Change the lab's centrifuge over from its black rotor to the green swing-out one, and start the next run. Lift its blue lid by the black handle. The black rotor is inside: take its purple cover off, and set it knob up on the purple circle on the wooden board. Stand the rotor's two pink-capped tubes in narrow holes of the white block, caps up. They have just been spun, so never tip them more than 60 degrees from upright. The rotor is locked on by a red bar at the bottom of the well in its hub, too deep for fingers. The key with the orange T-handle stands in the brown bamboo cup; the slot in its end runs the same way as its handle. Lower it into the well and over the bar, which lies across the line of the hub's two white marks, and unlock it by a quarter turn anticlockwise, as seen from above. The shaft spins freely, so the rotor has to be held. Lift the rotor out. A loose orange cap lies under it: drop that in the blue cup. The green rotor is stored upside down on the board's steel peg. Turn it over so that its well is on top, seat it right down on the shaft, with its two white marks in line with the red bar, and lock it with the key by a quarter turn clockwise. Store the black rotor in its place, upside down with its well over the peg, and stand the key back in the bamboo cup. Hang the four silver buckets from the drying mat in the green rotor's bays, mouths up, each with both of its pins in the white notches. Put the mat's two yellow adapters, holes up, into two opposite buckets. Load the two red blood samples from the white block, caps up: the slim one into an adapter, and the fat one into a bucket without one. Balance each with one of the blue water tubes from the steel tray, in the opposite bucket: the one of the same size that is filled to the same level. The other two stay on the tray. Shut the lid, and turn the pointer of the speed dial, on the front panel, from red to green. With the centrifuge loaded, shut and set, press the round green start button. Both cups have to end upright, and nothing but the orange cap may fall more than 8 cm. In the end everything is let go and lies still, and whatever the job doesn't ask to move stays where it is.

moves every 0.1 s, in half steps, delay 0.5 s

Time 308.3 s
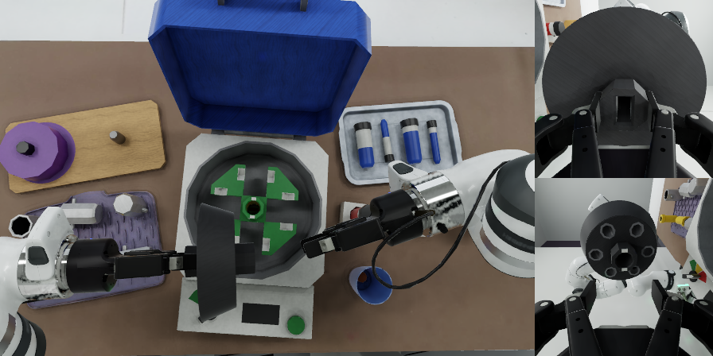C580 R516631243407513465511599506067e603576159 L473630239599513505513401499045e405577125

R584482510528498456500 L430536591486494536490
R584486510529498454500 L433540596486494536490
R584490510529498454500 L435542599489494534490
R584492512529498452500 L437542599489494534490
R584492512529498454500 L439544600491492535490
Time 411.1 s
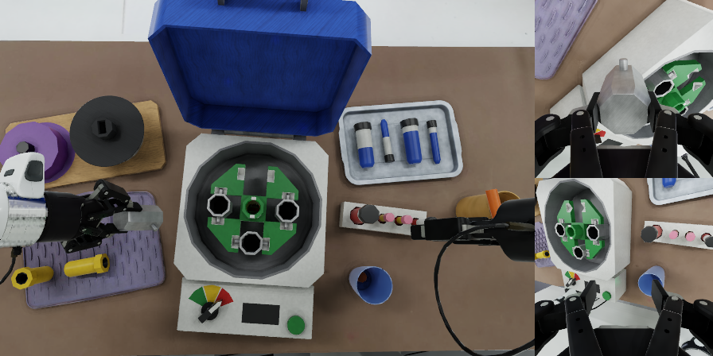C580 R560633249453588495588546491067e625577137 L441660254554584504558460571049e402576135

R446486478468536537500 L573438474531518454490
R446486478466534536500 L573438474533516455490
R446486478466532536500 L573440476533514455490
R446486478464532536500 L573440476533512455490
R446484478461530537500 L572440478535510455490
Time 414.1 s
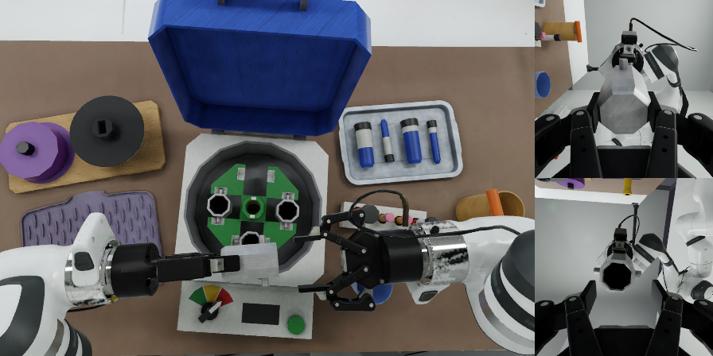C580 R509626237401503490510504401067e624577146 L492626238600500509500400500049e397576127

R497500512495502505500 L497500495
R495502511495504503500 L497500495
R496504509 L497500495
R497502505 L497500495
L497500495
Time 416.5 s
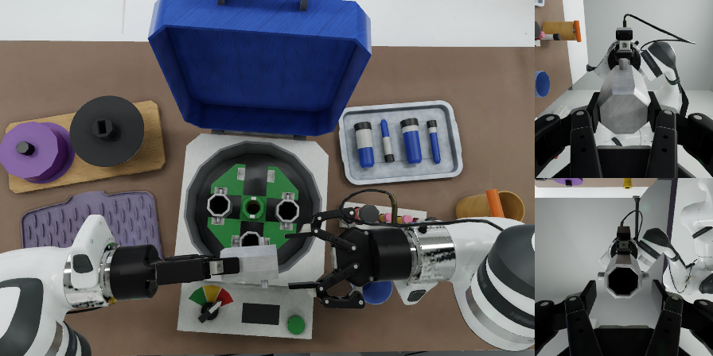C580 R505626238400500492508499400067e622576148 L491626237600500509500400500049e396576127

R483506502
R489508503
R493508504
R495506505
R495506505
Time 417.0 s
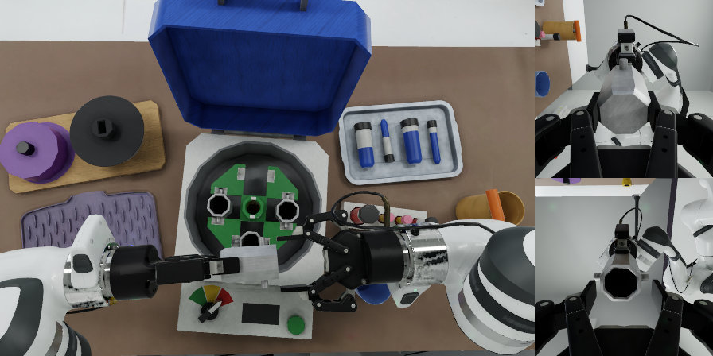C580 R502625237400499492508499400067e621576148 L491626237600500509500400500049e396576127

R495506505
R497506503
R497506503
R499504502502502499460
R502502501502502499460
R504500501502500501460
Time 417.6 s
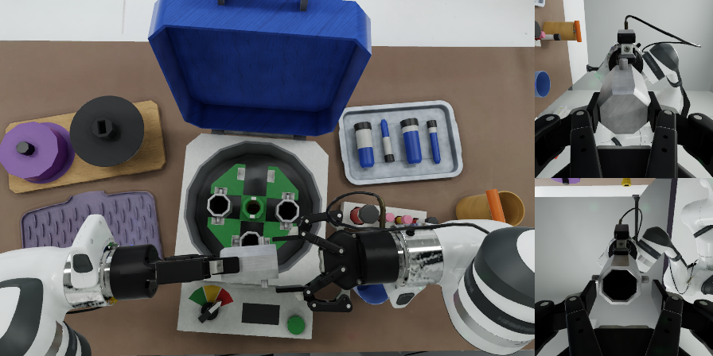C580 R502625237400500492508499400067e620576148 L491626238600500509500400500049e396576127

R505498497502500501460
R505498497500500500460
R505498497500498500460
R505498497500498500460
R505498497
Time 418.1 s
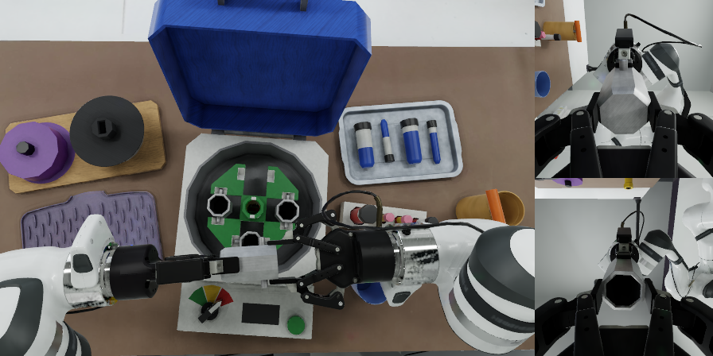C580 R501626238400501493507500400049e619576149 L491626238600500509500400500049e396576127

R505498497
R505498497
R505498497
R503498497
R503500497
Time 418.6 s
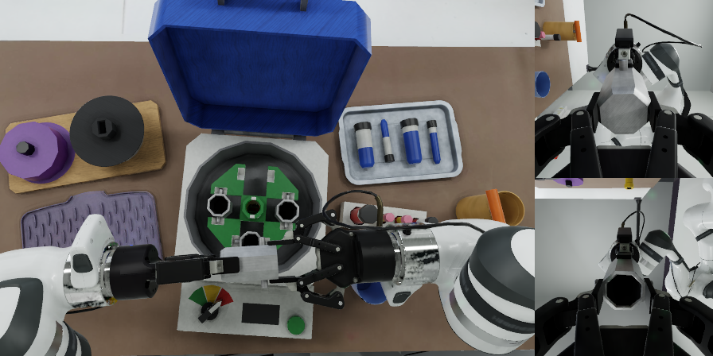C580 R501626238400501493507500400049e619576148 L492626238600500509500400500049e396576127

R503500497
R503500497
hold
L496502501
L496502501
L496502501
L496502501
L496502501
L496502501500500500522
L496502501500500500522
L496502501500500500522
L498502501500500500516
R498494501 L503502497
R496494501 L506502491
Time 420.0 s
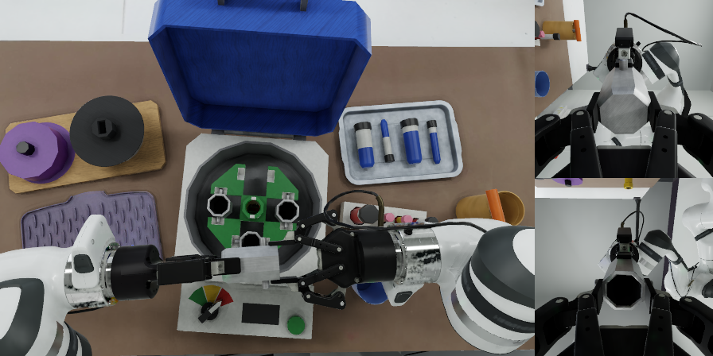C580 R501626238400501492508500400049e619576148 L492626237600500509500400500049e396576127

R496494501 L506502491
R496494501 L506502491
R496494501 L506502491
R496494501 L506502493
R496494501 L506502493
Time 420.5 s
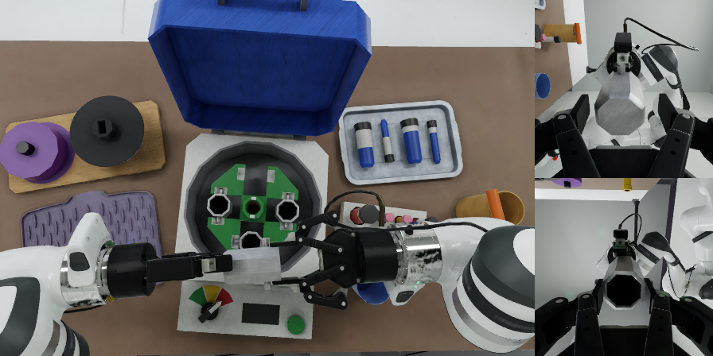C580 R502627238400502491509501400049e619576148 L490626239600500510500400501071e396576127

R496494501 L503500495
R504496501 L495500497
R510496501 L484500498
R528498503504502499490 L461500498
R544500507507502496490 L439498496
R557502513516500488490 L416498497500498508500
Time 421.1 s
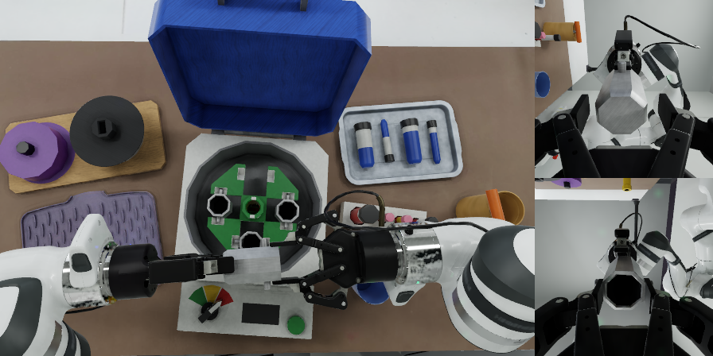C580 R502627238400501491509500400049e619576148 L491626238600500509500400501071e396576127

R566506515526498478490 L403494493498498516500
R558508524534496472490 L399490490497498528500
R548510531540496467490 L400486488497496536500
R527514538543494464490 L404484489497496543500
R514522543544492460490 L404484495498496547500
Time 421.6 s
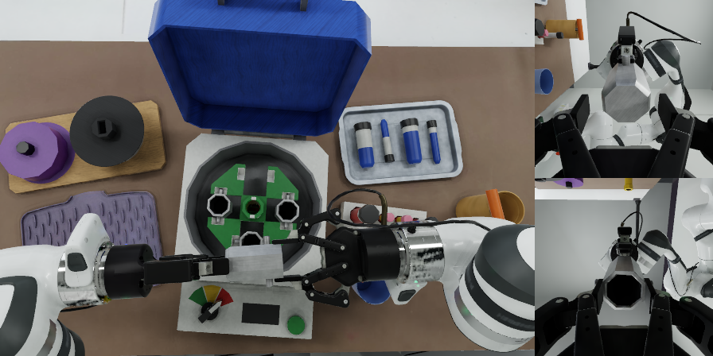C580 R505628239400504492508502400049e620576148 L485628238600504507503400501071e396577124

R500528548544490458490 L406486502499494549500
R494538554545488456490 L407490507499494551500
R488548561545486456490 L409494507499494551500
R483554566543484453490 L412494506497496551500
R480560569544480452490 L412496506497496551500
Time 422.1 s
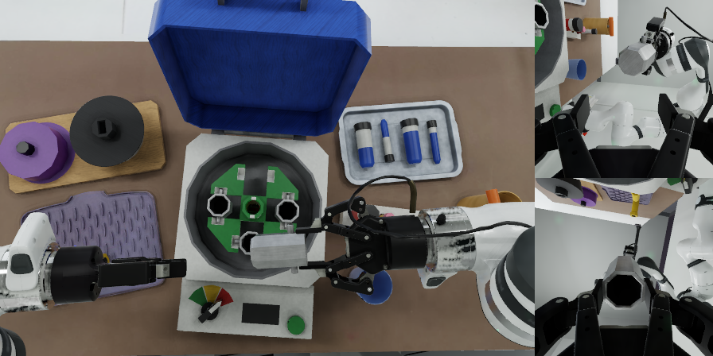C580 R512629244403524492514521403049e621576146 L468629235595529505529404503071e395578117

R477560571544478452490 L412498506497496551500
R477558571543476453490 L412500506497498551500
R478558569541476453490 L414500504496498553500
R478556567539472452490 L414502504496498553500
R478554567539470452490 L416504507496498553500
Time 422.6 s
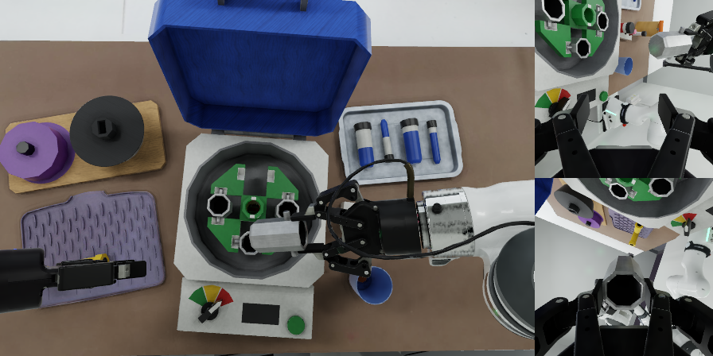C580 R510632250411545492526537411049e615575149 L452630235582557506557418505071e397579113

R479554565537468454490 L415508509495498550500
R479556563533466453490 L416512511495498550500
R480556561531464452490 L418518514495498550500
R480558561529464452490 L419524516495498552500
R480558561529462452490 L425532518495498550500
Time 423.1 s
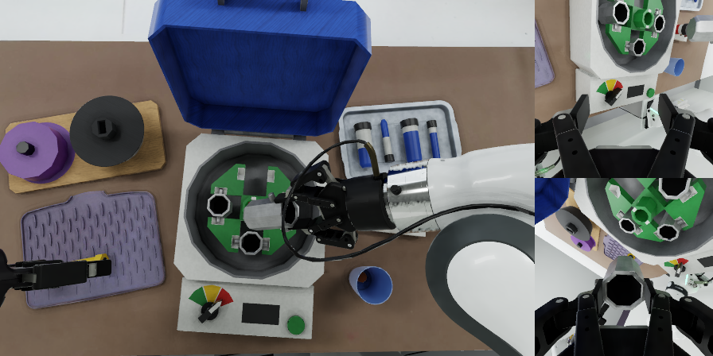C580 R506638258426567494548546425049e602576154 L436633235557582504582443506071e400579112

R480558561527462451490 L429540519493498550500
R480560559525460451490 L439552519494498548500
R482560559523460450490 L447562521494500546500
R485562558521458450490 L466550520498500531500
R487562559520458449490 L482534520500500516500
